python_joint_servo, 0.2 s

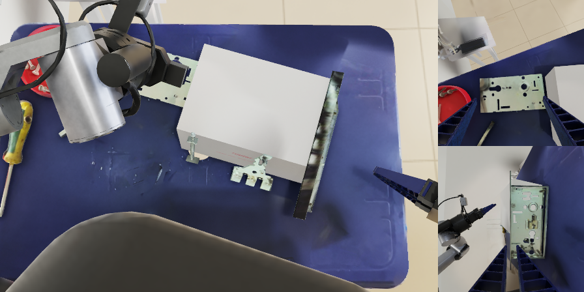R joints -31 -47 41 -40 -151 81 -133, 355 -197 114, 27 93 -25, 3 -26 -96, 17. L joints -30 47 -39 -114 21 79 36, 428 202 110, 55 3 -84, -2 -100 -5, 103. Camera 137 -16 906, 22 7 -97, 31 -95 0
right.servo_j([-0.541, -0.820, 0.708, -0.697, -2.628, 1.411, -2.315])
right.gripper.move(0.017)
left.servo_j([-0.519, 0.812, -0.685, -1.992, 0.365, 1.377, 0.622])
left.gripper.move(0.103)

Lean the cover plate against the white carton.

right.gripper.move(0.018)
left.servo_j([-0.554, 0.726, -0.671, -1.925, 0.341, 1.479, 0.517])
